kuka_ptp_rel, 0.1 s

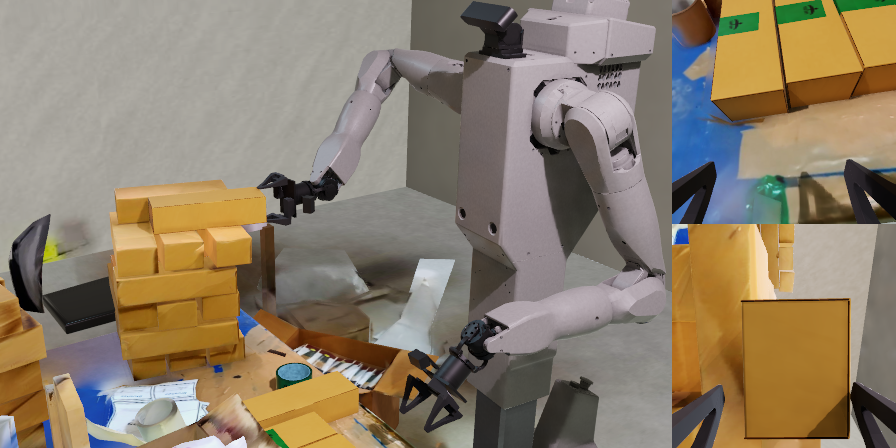R joints -6 -93 49 115 7 -13 -41, 517 -424 387, 97 23 -1, 2 -1 100, 89. L joints -23 8 0 -111 1 38 -2, 473 270 126, 77 7 -63, -2 -99 -13, 89. Torso joints -113. Base. Head -8 46. Camera 1271 1438 1060, -44 -83 -34, -89 46 0

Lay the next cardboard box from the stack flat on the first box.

R: PTP_REL {A1 -0.29, A2 0.70, A3 -0.35, A4 -0.36, A5 0.15, A6 -0.01, A7 0.42}
R: GRIP(90.0)
